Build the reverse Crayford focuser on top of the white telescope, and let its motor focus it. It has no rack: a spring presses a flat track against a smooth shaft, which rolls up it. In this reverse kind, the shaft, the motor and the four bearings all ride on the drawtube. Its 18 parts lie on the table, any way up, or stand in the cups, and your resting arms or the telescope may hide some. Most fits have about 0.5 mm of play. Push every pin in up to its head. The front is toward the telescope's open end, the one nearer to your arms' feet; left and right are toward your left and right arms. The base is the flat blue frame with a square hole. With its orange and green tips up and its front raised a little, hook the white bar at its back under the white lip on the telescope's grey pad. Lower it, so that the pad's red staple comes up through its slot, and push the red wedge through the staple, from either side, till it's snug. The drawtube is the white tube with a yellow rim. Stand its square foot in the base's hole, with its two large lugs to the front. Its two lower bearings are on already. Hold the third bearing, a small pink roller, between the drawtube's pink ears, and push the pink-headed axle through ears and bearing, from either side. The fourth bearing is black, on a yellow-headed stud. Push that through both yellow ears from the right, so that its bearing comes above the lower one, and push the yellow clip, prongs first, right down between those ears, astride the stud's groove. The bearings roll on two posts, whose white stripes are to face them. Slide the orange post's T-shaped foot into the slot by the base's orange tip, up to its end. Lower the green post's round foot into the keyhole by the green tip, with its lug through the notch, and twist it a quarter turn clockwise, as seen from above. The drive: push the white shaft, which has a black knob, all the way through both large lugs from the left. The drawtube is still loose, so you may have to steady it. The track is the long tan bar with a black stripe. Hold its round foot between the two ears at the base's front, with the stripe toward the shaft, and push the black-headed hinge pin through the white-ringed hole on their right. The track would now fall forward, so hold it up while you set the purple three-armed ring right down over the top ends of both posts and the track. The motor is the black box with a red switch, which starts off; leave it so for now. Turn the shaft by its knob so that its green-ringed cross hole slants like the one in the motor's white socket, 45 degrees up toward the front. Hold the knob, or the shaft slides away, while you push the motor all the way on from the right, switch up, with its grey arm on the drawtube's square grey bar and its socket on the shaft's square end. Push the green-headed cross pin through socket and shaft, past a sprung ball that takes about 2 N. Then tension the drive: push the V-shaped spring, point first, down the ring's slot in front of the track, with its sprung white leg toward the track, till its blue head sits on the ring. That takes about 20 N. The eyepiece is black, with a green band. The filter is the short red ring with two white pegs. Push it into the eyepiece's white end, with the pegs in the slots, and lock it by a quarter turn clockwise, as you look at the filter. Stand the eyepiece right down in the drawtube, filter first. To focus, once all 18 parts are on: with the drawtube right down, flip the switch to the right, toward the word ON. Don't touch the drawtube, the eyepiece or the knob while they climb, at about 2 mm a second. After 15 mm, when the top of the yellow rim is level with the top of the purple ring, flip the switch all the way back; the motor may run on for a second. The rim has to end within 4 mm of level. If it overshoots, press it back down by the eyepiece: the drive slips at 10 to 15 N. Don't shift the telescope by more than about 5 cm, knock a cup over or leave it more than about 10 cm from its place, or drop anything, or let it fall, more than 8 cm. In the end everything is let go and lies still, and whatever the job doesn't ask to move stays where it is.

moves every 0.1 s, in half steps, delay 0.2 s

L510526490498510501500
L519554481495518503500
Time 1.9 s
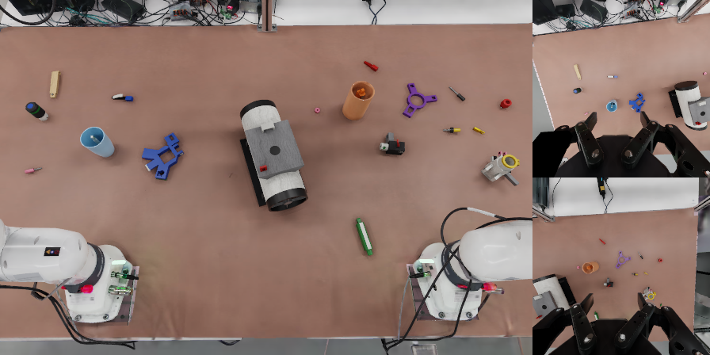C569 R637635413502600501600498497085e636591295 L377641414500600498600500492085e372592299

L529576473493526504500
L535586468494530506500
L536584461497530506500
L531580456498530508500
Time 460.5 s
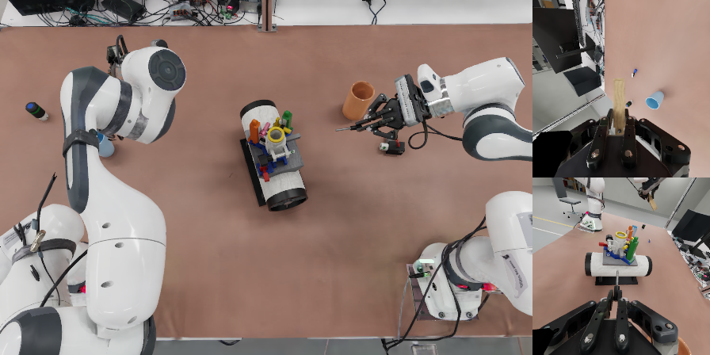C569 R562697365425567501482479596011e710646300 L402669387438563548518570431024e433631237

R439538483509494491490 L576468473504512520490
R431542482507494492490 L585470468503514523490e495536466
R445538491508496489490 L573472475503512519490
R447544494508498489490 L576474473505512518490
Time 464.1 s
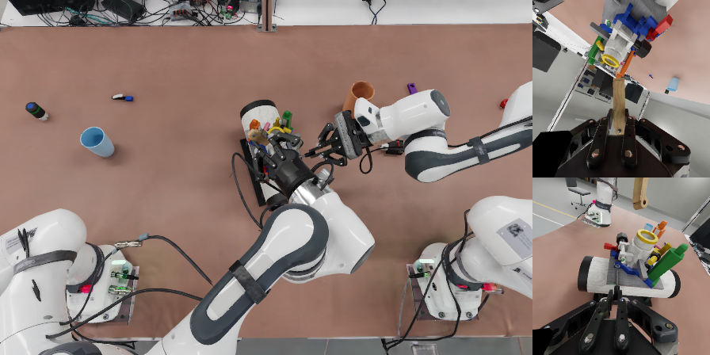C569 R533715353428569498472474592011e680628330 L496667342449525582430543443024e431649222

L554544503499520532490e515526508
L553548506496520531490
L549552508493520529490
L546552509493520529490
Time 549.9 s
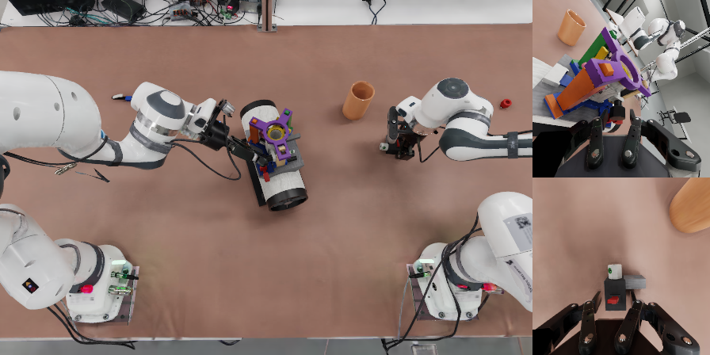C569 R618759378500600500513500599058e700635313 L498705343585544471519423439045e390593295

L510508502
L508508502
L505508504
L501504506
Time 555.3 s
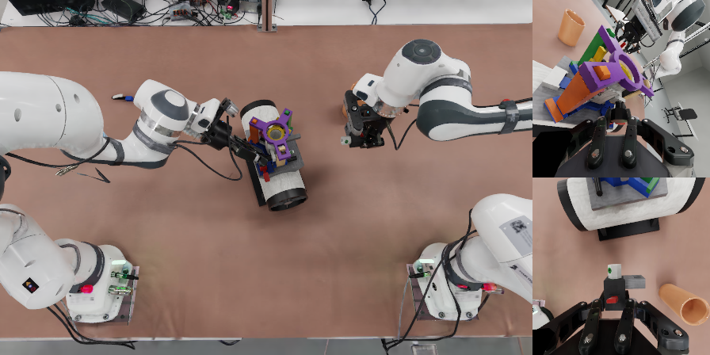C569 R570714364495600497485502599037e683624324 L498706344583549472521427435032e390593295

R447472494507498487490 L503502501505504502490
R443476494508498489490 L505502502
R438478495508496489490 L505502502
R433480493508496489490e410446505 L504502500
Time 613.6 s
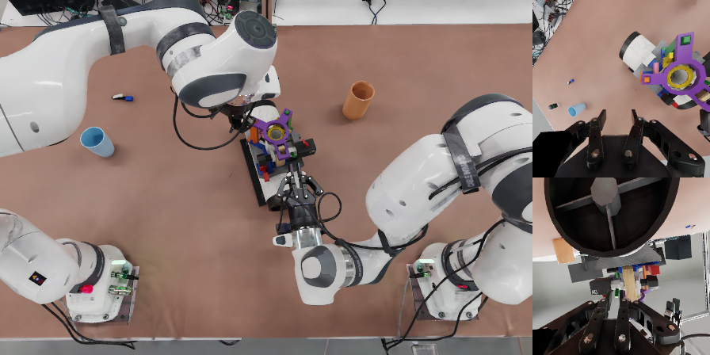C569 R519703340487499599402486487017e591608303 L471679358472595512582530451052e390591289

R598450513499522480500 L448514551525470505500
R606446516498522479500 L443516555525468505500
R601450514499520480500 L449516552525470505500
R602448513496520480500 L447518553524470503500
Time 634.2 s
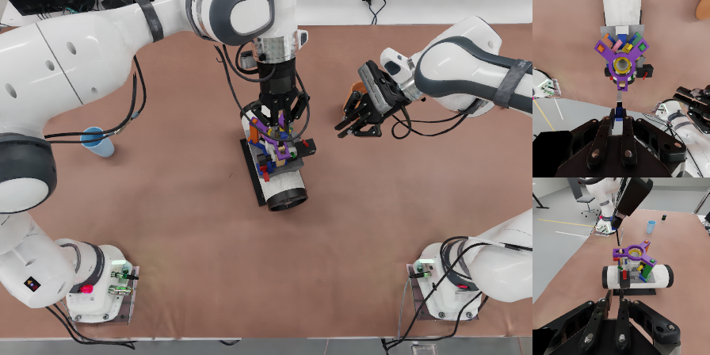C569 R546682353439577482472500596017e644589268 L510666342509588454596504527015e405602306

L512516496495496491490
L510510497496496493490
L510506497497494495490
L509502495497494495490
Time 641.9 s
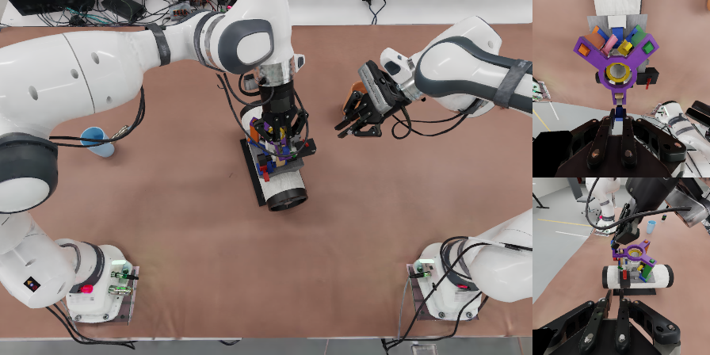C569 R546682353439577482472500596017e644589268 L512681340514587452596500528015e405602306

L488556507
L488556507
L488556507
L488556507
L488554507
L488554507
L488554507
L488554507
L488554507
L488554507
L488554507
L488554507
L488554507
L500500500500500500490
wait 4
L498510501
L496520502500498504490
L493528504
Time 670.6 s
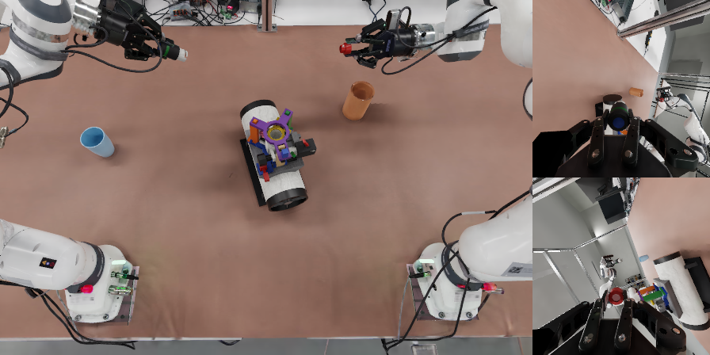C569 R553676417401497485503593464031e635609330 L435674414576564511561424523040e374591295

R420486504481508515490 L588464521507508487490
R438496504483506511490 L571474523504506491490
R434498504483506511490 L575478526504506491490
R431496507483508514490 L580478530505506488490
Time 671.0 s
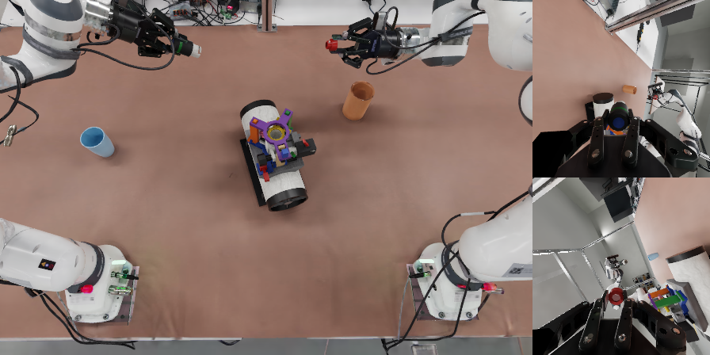C569 R543672416401488488493592460031e632609330 L446670412580559510557420518040e375591295

R421492509482508517490 L591476531507506487490
R436502507484506513490 L575482530504506491490
R431500507485506515490 L580482530504506491490
R429496511484506517490 L584478530505508488490
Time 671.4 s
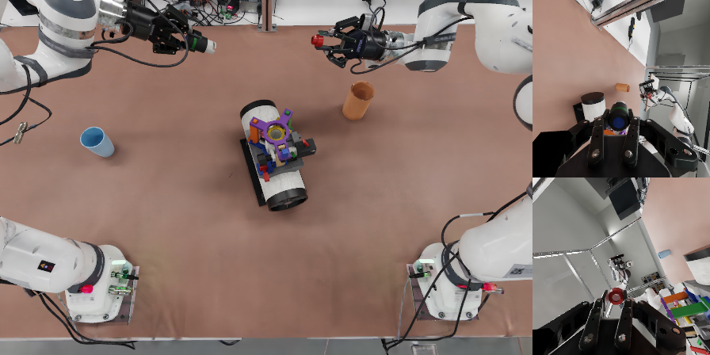C569 R531667415403477492483588455031e629609331 L458666412584553509552416514040e377591297

R418492512485508519490 L594474531506508486490
R433500511487506514490 L577482529503506489490
R456510512492504506490 L580482530503506489490
R480514518494502501490 L587480531505508488490
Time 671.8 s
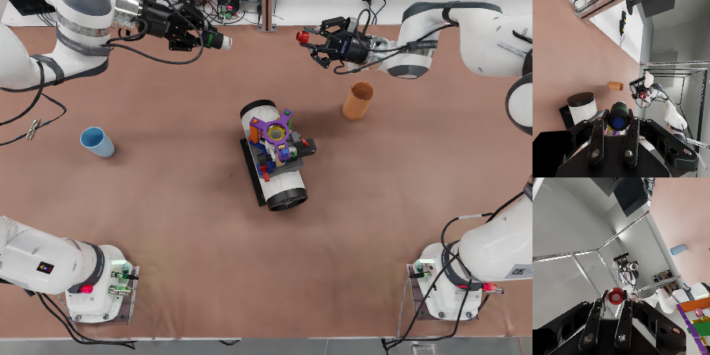C569 R520663414406467496473583451031e627611332 L469662412587548507547412510040e380592300

R494516523 L593478530506508486490
R497514524 L580482530505508488490
R498516522 L573486531505506488490
R498516522 L564488531504506491490
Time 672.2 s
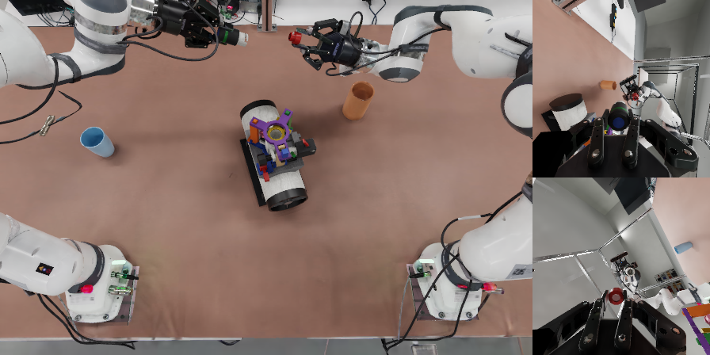C569 R518663413406466497472582451031e625612332 L479660412590543505542410506040e382594303

R498514517 L559488530504504491490
R498508513 L555488527504504491490
R499504507 L548488526502504492490
L541490526502504495490
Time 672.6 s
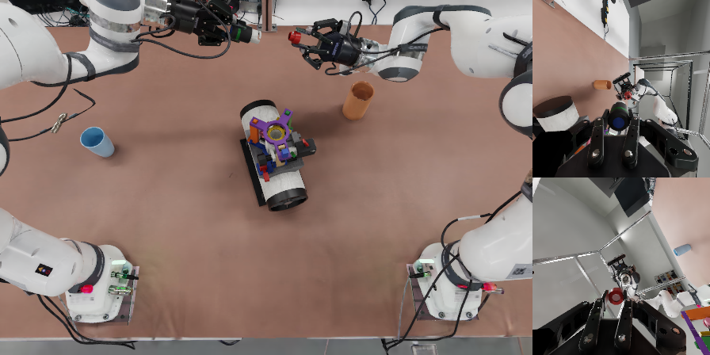C569 R518665415406466498472582451031e626613333 L487658413592539504538408503040e385595306

L538492525502502495490
R500496496 L537492526502502495490
R500498496 L537492523502502495490
R500500496 L536492524502502495490
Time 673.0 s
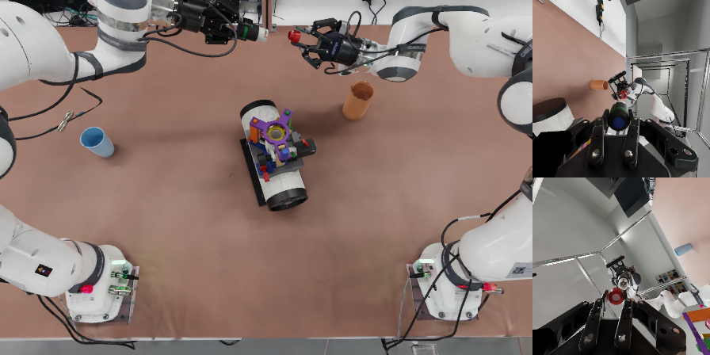C569 R518665416406466499471581449031e626614335 L490657413593537503536407502040e386596307

R502500495 L531494524
R502500495 L525496525
R502500495 L519496524
R502500495 L518496525
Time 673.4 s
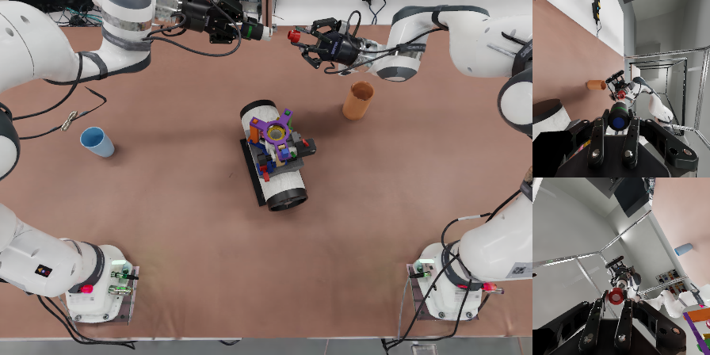C569 R518665416406466499471581449031e626614335 L493657413594535502535406501040e387597308

R502500495 L517496523
R502500495 L516498521
R502500495 L513500516
R502500495 L507500510
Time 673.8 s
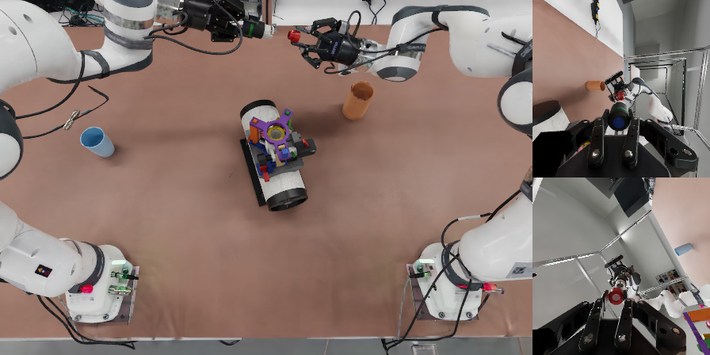C569 R518665416406466499471581449031e626614335 L493656415594535502535406501040e387597309

R502500495 L504498503
R502500495 L499496498
R501500497 L497496495
L496496493
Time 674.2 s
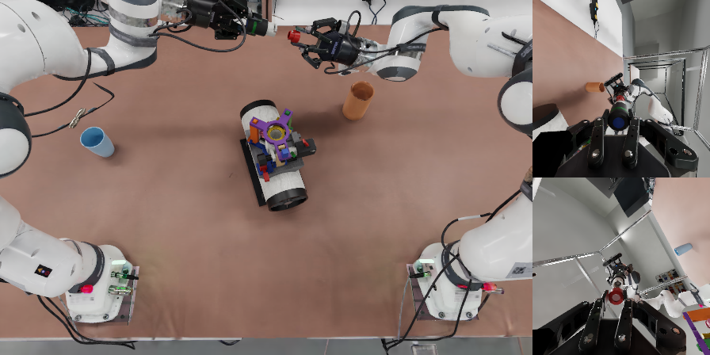C569 R518665416406466498471581449031e626613334 L495657417594534502534406500040e388599312

L496496493
L496496493
L496496493
L496496493
L496496493
L496498493
L496498493
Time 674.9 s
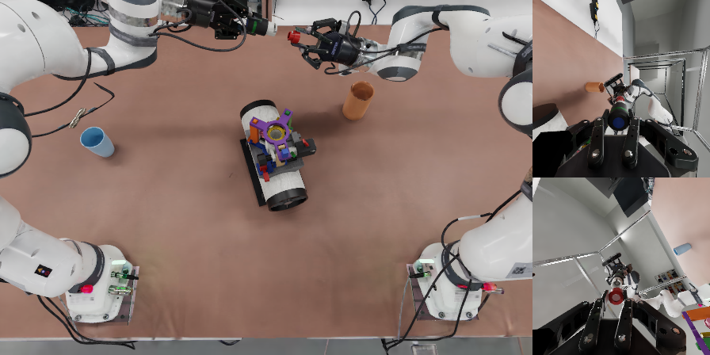C569 R518665416406466498472581449031e626613334 L495657417594534502534406501040e388599312

L496500493
L496502493
L497504495
L498504496
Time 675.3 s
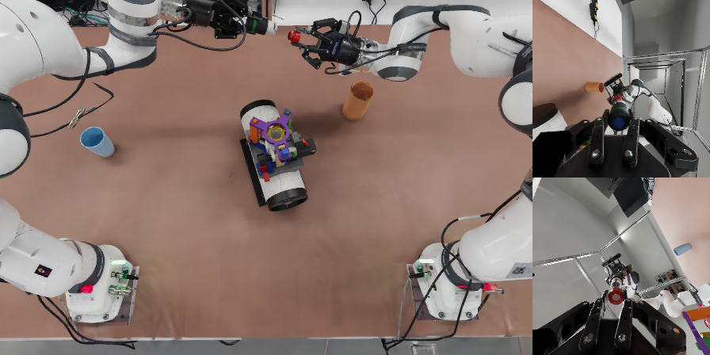C569 R518665416406466498472582449031e626613334 L495656417594534502534406501040e388598311

hold
hold
hold
hold
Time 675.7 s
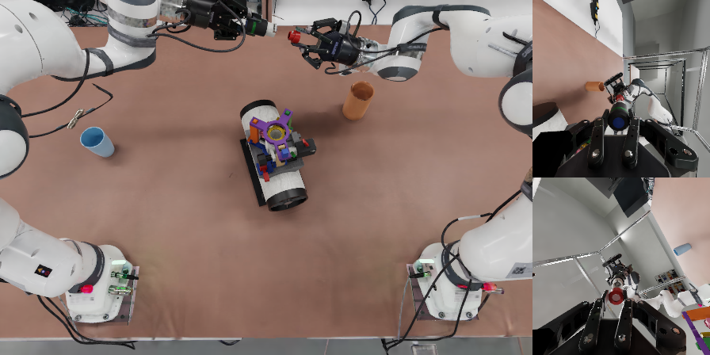C569 R518665416406466498472582449031e626613334 L495656416594534502534406501040e388598311

R490496498510502502490 L500500500491498500490
R481492499519506501490 L499498498481494499490
R472490499528508501490 L499498498474490498490
R465488498532510501490 L500498496470490500490
R470490503526508502490 L500498496478492498490
R470490507526510502490 L501498497478492498490
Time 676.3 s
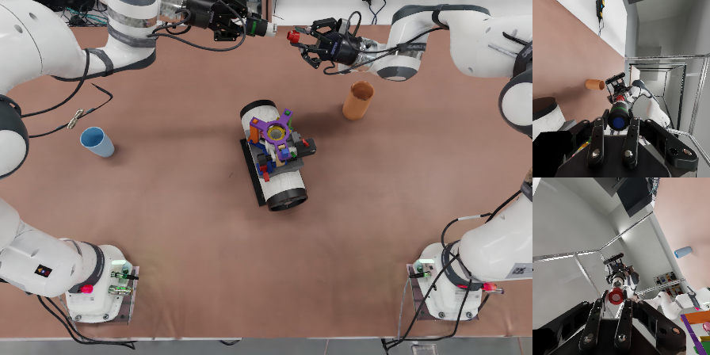C569 R516664415406467497471586457030e625613334 L495656416594534502534407513040e388598311

R472490511527510504490 L499498498477492499490
R475492513524510503490 L500498500479492500490
R475492513526512502490 L500498500477492499490
R474494514529512503490 L500500500474490498490
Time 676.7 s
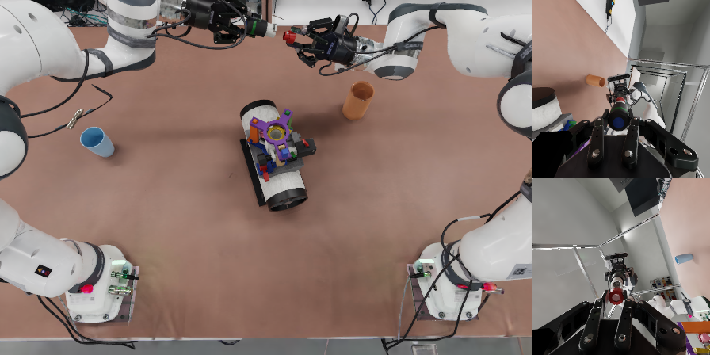C569 R514663414406467496470590468030e624613333 L495656416594534502533409524040e388598310

R475494513531514504490 L500500500471490497490
R475494513534514504490 L500500500470488498490
R478494514534516504490 L500498500470488498490
R479494516534516504490 L501498502468488499490
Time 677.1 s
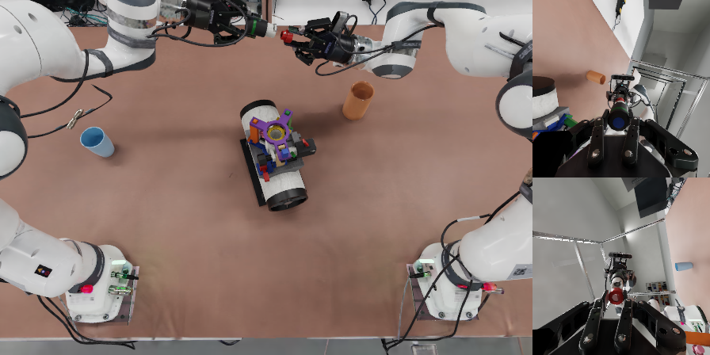C569 R513663414406467495469593480030e624613333 L495656415594534502532412536040e388598310

R482496517525514505490 L501498502477492499490
R484496517516510505490 L499498503487494498490
R487496518509508504490 L499498503495498498490
R487496518505506504490
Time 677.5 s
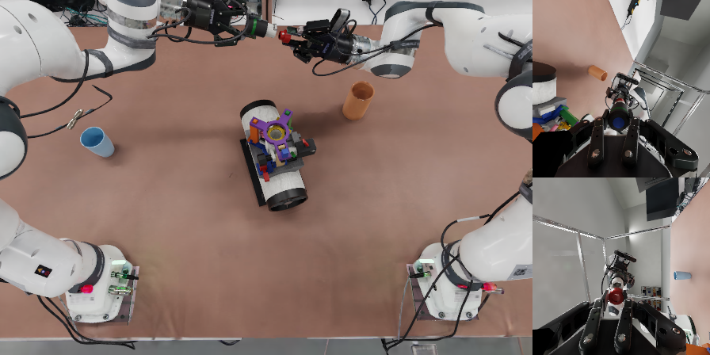C569 R511662413406468495468595494030e623613333 L495656415594535502529418549040e388598310

R487498518505506504490
R487498518505506504490
R488500516504506503490
R490502512
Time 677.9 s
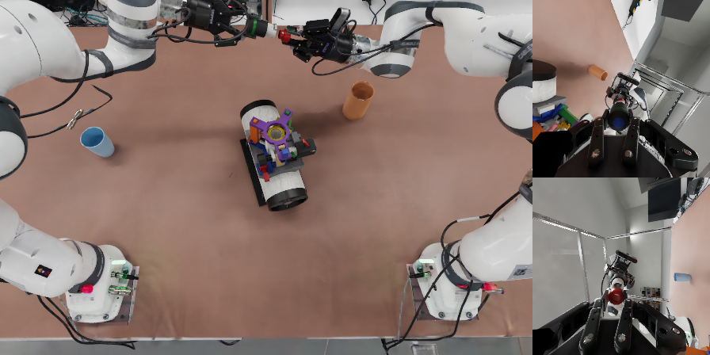C569 R511662414406467495468595497030e623613333 L495656415594534502529419550040e388598310

R494506510
R498506508
R501506506
R502502504
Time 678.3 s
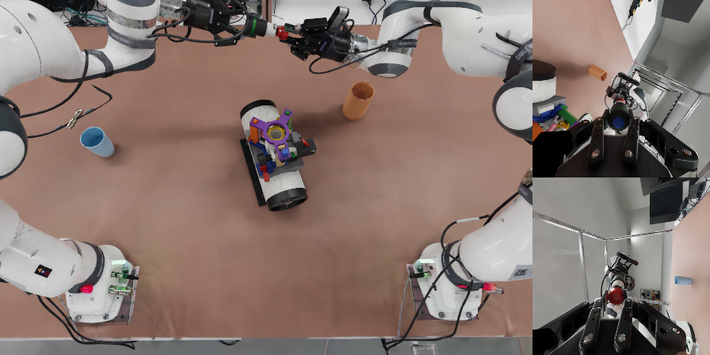C569 R510661415406467497467594499030e622613333 L495656416594534502528419551040e388598310

hold
R501496497
R500494496
R500496496
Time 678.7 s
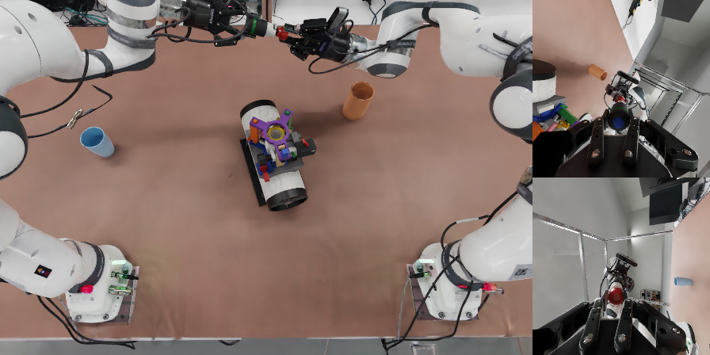C569 R510662416406467497467594499030e622614334 L495656415594534502528419551040e388598310

R500496496
R502496495
R502496495
R503496496
R501498497
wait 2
R501498497
R500498496
R500496496
R497496495
R498496496
R498496496
R498496496
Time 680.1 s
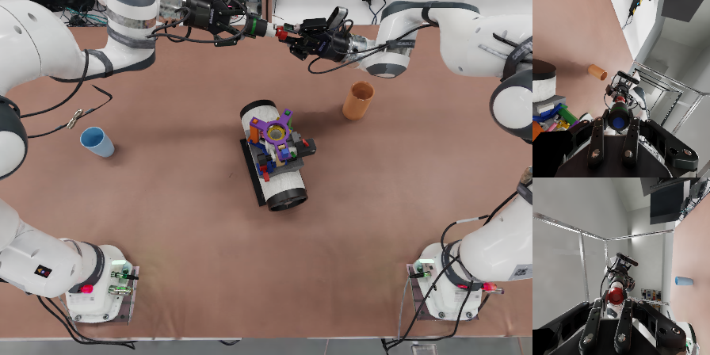C569 R509662416406466496466594499030e622614334 L495656415594534502528419551040e388598310

R498496496
R498498496
R498498496
hold
hold
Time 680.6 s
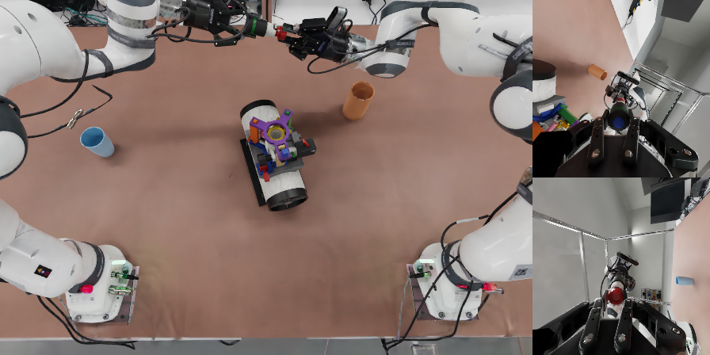C569 R509661415406466496466594499030e622614334 L495656415594534502528419551040e388598310

hold
hold
hold
hold
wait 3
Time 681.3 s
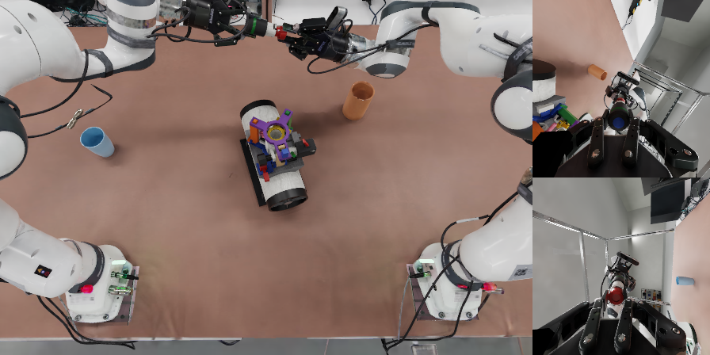C569 R509661415406466497466594498030e622613334 L495656415594534502528419551040e388598310

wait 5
R498498501
hold
hold
hold
R496498502
R496496502
R494496501
R492496502
R492496502
R490496503
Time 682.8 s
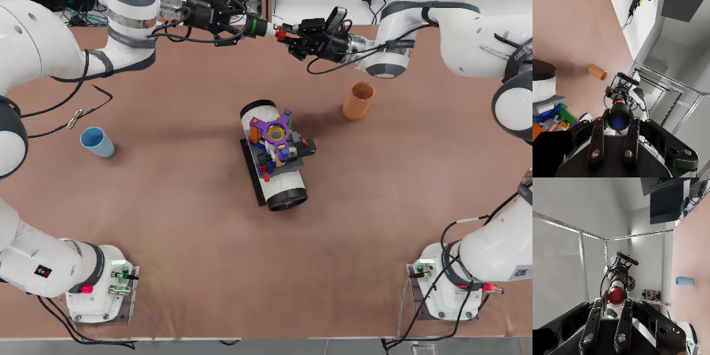C569 R508661415406467497467594498030e622613333 L495656416594534502528419551040e388598310

R489496501
R487494500
R484492500
R481492499
R478490498
R476490497 L503500496
R478490496 L504500495
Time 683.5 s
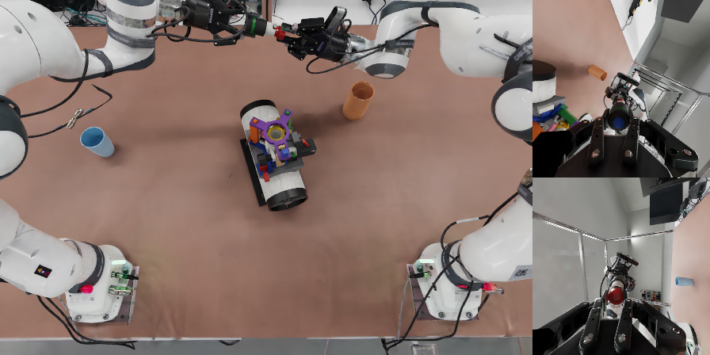C569 R508661415406467498467594498030e622613333 L494656416594534502528419551040e388598311

R478490496 L504500495
R478490496 L504500495
R478490496 L504500495
R478490496 L504500495
R478490496 L504500495
R479490495 L506500494
R479490495 L506502494
R479490495 L506502494
R479490495 L506502494
R479490495 L506502494
R479490495 L506502494
R479490495 L506502494
R479490495 L506502494
R479490495 L506502494
R482492496 L506502494
R485494497 L506502494
R487494498 L506502494
R490496498500500500490 L506502494
R493498499 L506502494
R498498501 L506502494
R496498502 L506502494
R496498502 L506502494
R496498502 L506502494
R496498502 L506502494
R496498502 L506502494
R495498503 L506502494
R496498505 L506502494
R495498503
R499500507 L496500502
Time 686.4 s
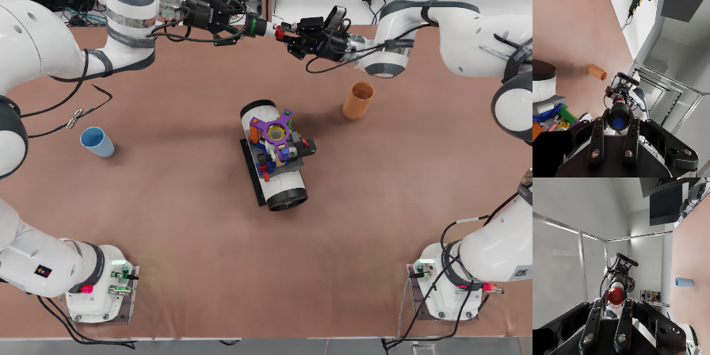C569 R507660415406467498467594499030e621613333 L495656415594534501528419551040e388598311

R501500511 L492498506
R500500509 L492498506
R500500509 L492498506
R499500507 L491500505
R498500505 L493500504
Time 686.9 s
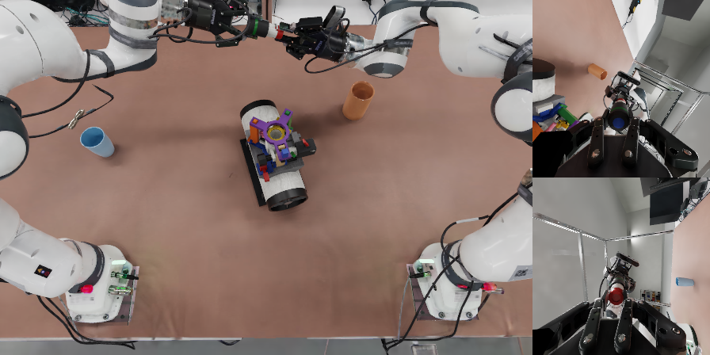C569 R506660415406467498467594499031e621613333 L496656415594534501529419551040e388598311

R500502504 L495500503
R499500503 L494500501
L496500500
L496500500
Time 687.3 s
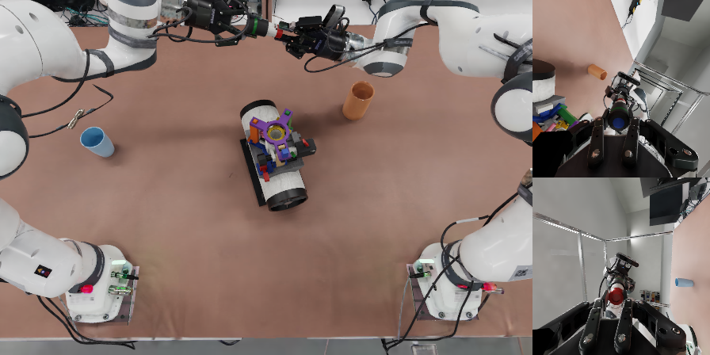C569 R506660415405468498468595499031e621613333 L495656416594534502528419551040e388598311

L496500500
L496500500
L496500500
L496500500
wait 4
R501500497
R498498496 L499500498
R494498497 L501500497
R491498496500502500490
R491498496488498499490 L501498497512504501490
R493498495477494499490 L501498497521508500490
R493498495470492498490 L501498497532510501490
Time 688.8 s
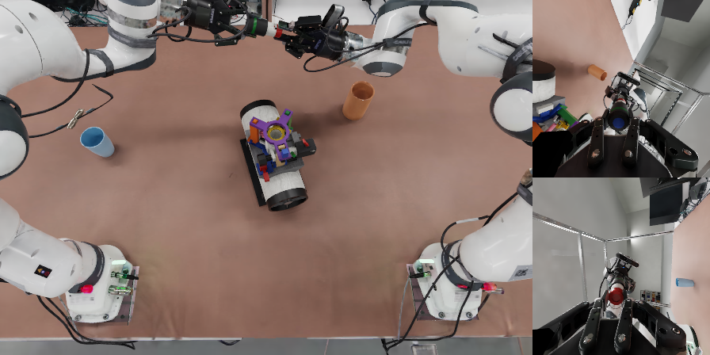C569 R506660416406467498467594498031e621613333 L495656416594534502528418550040e388598311

R493498495465490498490 L501498497537512501490
R493498495465490498490 L501498497538514500490
R494496497465490498490 L501498497538514500490
R495496496465490498490 L503498496538514500490
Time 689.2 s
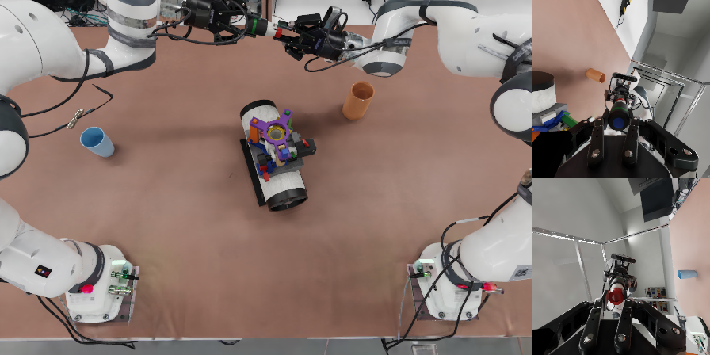C569 R506660416406467498468593480031e621613333 L495656416594534502531412535040e388598311

R495496496463488499490 L503498496538514500490
R494496494463488499490 L503498496538514500490
R494496494463488499490 L503498496538514500490
R496496493465488498490 L504498495538514500490
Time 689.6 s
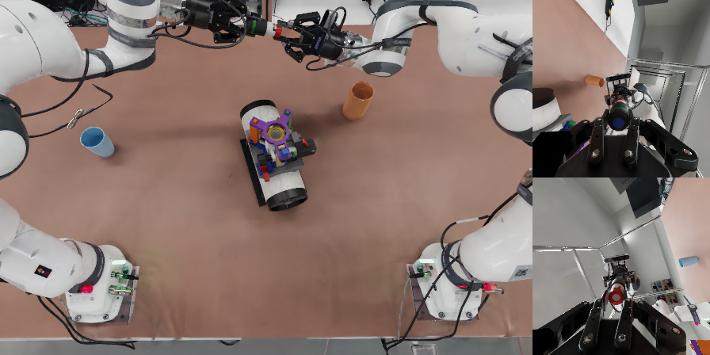C569 R505660416405467499470587461031e621613333 L495656416594534502533407516040e388598311

R496498493465488498490 L504498495539514502490
R496496493465488498490 L504498495539514502490
R499496494463488499490 L506498494541514501490
R499496494463486499490 L506498494541514501490
